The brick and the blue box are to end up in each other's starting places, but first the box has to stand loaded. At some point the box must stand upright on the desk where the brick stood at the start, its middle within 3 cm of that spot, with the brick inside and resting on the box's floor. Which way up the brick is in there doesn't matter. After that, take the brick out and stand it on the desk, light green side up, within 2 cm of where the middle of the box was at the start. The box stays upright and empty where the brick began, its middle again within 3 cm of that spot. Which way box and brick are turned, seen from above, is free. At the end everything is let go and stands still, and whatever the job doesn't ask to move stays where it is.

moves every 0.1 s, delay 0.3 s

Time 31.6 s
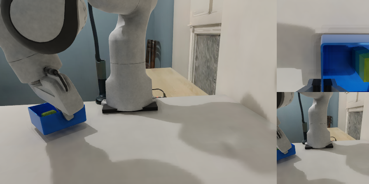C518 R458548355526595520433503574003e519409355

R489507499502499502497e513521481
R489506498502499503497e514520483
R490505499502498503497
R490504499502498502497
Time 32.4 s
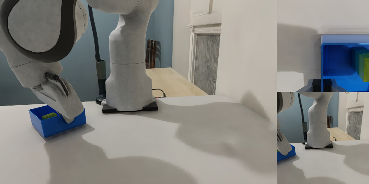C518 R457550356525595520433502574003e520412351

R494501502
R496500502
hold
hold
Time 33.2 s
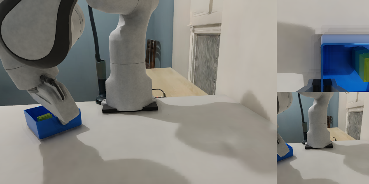C518 R454551356523595522432499573003e523416348

R503500499
R502499499
R502499499
R502499499
R502499499
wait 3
R499499502
R499499503
R498499503
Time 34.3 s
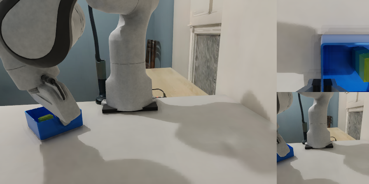C518 R455551355524595521432500573003e522415348

R499499502
hold
hold
hold
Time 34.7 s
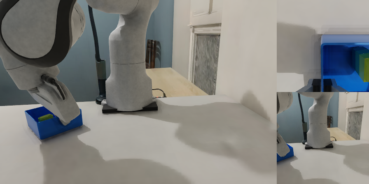C518 R455550356523595521432500574003e522415349

hold
R500500500501499500533
R500500501501499500533
R500500501501499500528
R500500501501499500506
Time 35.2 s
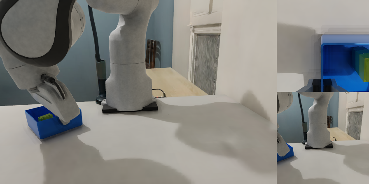C518 R455550356523595521432500574008e522415349

hold
hold
hold
hold
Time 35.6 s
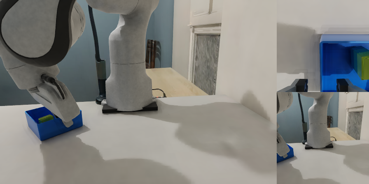C518 R455550356523595521432500574036e522415349

hold
R501495501
R501490501
R500484501
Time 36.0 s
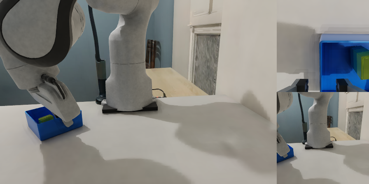C518 R455550356523595522432500573035e522414349

R501480501
R498480502499500499506
R495482504499498498506
R489487505500496498506e504501501
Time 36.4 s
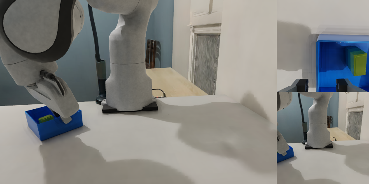C518 R453547357521595523430498572035e524413351

R484491506500495498500e499505492
R479496505499494498500
R474498505500493499500
R472503504500493500500
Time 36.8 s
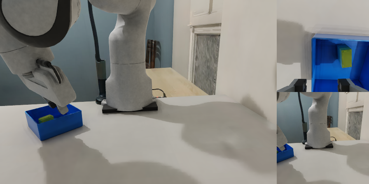C518 R451542358521595524427499569040e524411354

R471507502500493501500
R477514501501494501500
R483518500501495501500
R488516499501497500500
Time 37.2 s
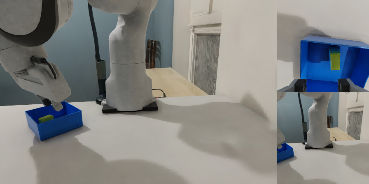C518 R446543360521595523423501564040e520412351

R491516498e498522475
R493515498e502523477
R492515498
R492515499
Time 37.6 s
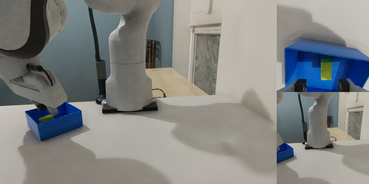C518 R443546361521594526420501560040e515413346

R491513500
R491512501
R491512502
R491511501e510526480
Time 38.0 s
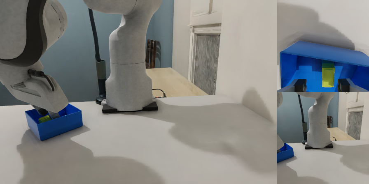C518 R444549361521594525420502560040e514415344

R491510501e510525482
R491508500
R492507499
R494507498
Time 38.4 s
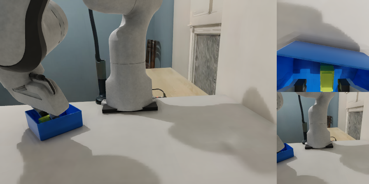C518 R443551362521595525420501560040e514417342

R495506497
R494506499
R494504501
R494502503
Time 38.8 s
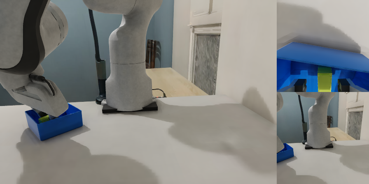C518 R443552361520595525420502560040e515419340

R496501503
R499500501
hold
R503499498
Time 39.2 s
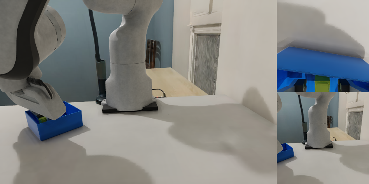C518 R441553362519595526420500560040e516423338

R503499498
R503499498
R503499498
R503499498
R503499498
R503499498
R502499498
R502499499
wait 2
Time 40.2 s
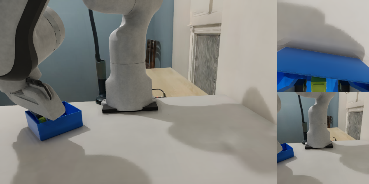C518 R441553362520595526420500560040e516423337

R500499502
R499499502
R499499503
R499499503501500501468
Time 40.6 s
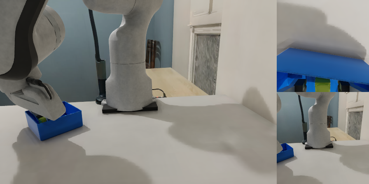C518 R442553361520595525420501560040e516423338

R499499502501500501468
R500499502500500501481
R500499501500500501493
R501499500500500500493
R501500499500500500493
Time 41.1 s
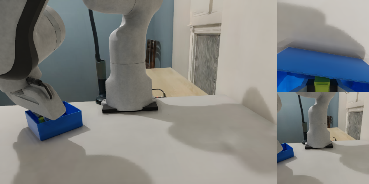C518 R441553362520595525420500561015e516423338

R501493501
R500487503
R501480503
R502476503
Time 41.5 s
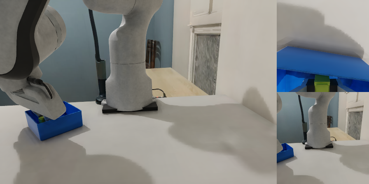C518 R441553362519595525420500560015e516422338

R504474501
R504474501
R505474497
R505474494e524498517
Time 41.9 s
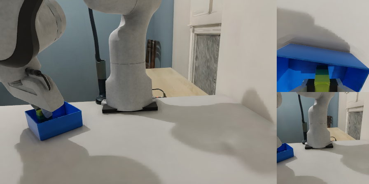C518 R440546362517596524421499561015e520419343

R504478493e524502513
R503481493503500499490
R500487498504499500490
R498491502505499500490
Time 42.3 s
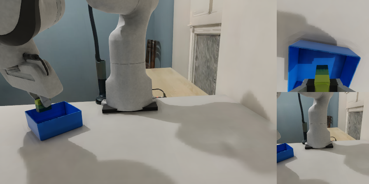C518 R442539360519596522421502561015e524416348

R496494504505499501490
R495495505505499501490
R495495505505499501490
R494495504505499501490
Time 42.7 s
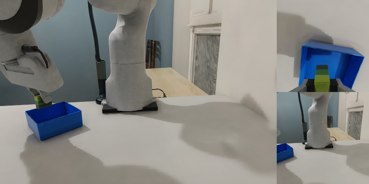C518 R443537359520596521421503561015e527415351

R495495503504499501490
R495496501503499501490
R496497499
R497499497
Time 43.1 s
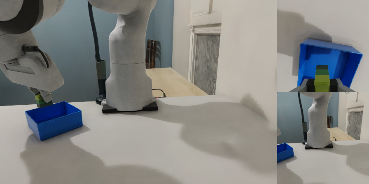C518 R443537360520595524421502561015e528416351

R499500497
R501501498
R502502499
R502502500
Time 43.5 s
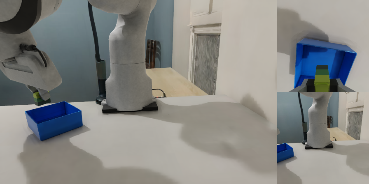C518 R442536360519595526420499560015e529418350

R502502500
R502502500
R502502500
R501501500
R501501500
hold
R503501498e498496502
R508502492e501495507
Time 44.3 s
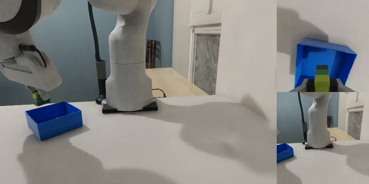C518 R442536360519595526420499560015e530418350

R516503482499499500490e506492514
R527505471498497501490e512489524
R539506461497495501490e517486534
R550507455496494502490e520483542
R561508453496493502490e520481549
R572509454495493501490e517480554
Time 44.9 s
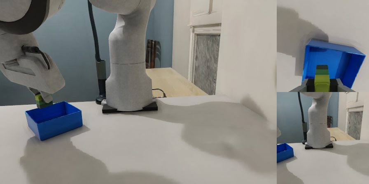C518 R447537355518595527419499559015e533417355

R581509459494493501490e512479558
R588509467494493500490e506479559
R593509477495493499490e500478560
R596509490496494498490e494479558
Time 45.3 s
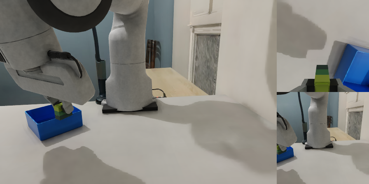C518 R467539341514595528415498552015e539412368

R596508502497495498490e488479554
R592507513497495498490e483480550
R586507521498495498490e480481545
R578506528499496497490e477483538
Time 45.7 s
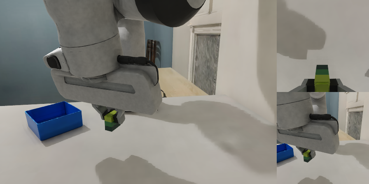C518 R495540334512595528410498544015e541408385

R568505532499497497490e477485530
R557504533500498497490e478487524
R545504531500498497490e479489517
R533503526e483491511
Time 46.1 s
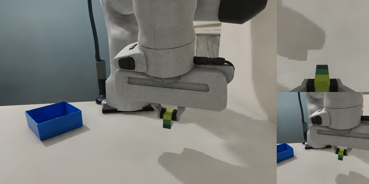C518 R521542340510595529407498537015e537403399

R521503518e487493505
R510502510499502498490e490495501
R503502505498503498490
R500502502498503498490
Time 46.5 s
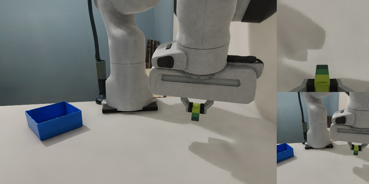C518 R534542348509595531406498533015e533401404

R499502501498503498490
R499502501498502498490
R499502501498502498490
R500502502499502498490
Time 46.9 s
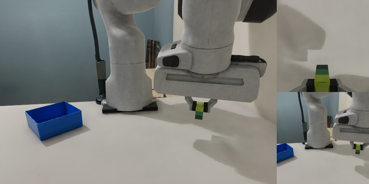C518 R535542349509595531406498534015e532401405

R500501502
hold
hold
hold
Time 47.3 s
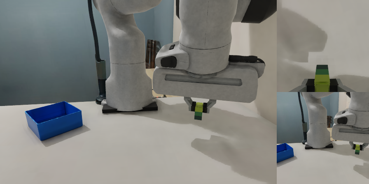C518 R535543349510595530407499536015e531400405

hold
hold
R499503499
R499506499
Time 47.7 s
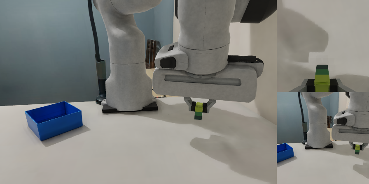C518 R535543350511595530407500536015e531400404

R499510499
R499512499
R499514497
R500515494
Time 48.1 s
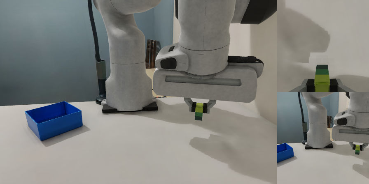C518 R535544350511595530406500535015e531400404

R500511492
R499511491
R498511491e528519504
R498513492e531521506
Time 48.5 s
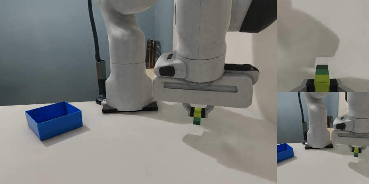C518 R535548352513594530407501536015e534402400

R497513492499499503490
R497513493500499503490
R497513494501499503490
R497512494
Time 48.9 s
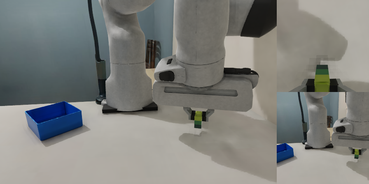C518 R536550352514595529407503536015e537403399

R497511494
R497508493
R498507494
R498506494
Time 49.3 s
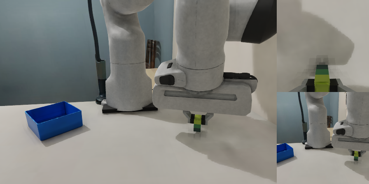C518 R535552352513595529406502535015e540405400

R499505494
R498505494
R498505494
R497504494
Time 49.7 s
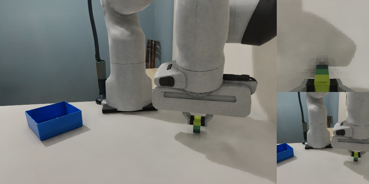C518 R535552352513595529406502535015e542407400

R497503496
R498502499
hold
R501499502
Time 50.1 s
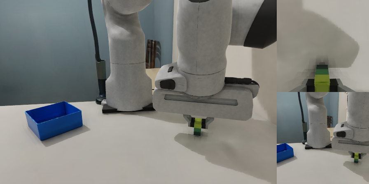C518 R535553350512595530406500535015e544409400

R501499502
R501499502
R501499502500500500533
R501499502500500500533
R501499502500500500528
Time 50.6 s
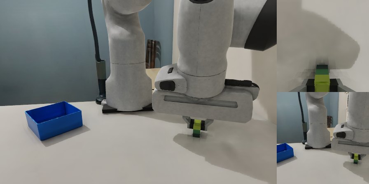C518 R535554350511595530406499535015e546410400

R500499501499501500506
hold
hold
hold
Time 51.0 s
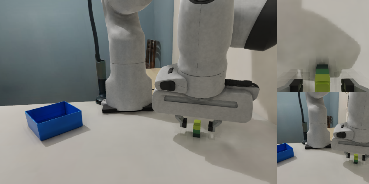C518 R535554350511595530406499535049e546410400

R500498501
R500498502
R500493503500500499531
R500488503501501499531
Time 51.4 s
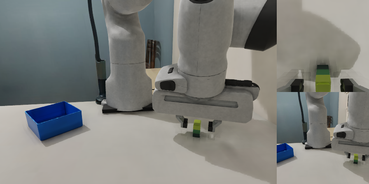C518 R535554350511595529406500535047e546410401

R500483503501501499519
R500479504
R499477502
R499477501
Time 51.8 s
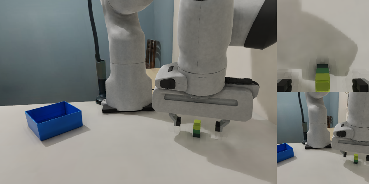C518 R535553350511595528406500535078e544409402

R498479499
R498481497e477486502
R497484496e485491504
R497487497
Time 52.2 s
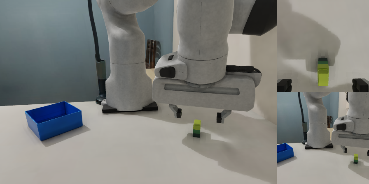C518 R535546349511595528407501536078e537404404

R497492499503499501500
R497495500503499502500
R497497501503499502500
R497497501503499502500
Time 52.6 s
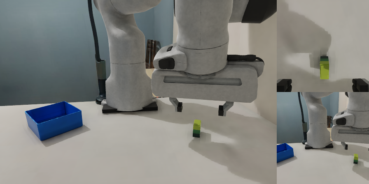C518 R535542347513595527407503536078e533401405

R497497501503499502500
R497498501503499502500
R498498500502499502500
hold
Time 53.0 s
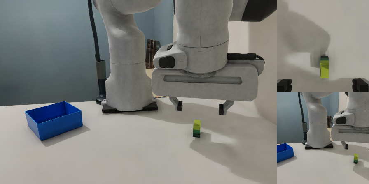C518 R534542348513595528407502536078e532401406

hold
R502499499
R502499499
R502499499
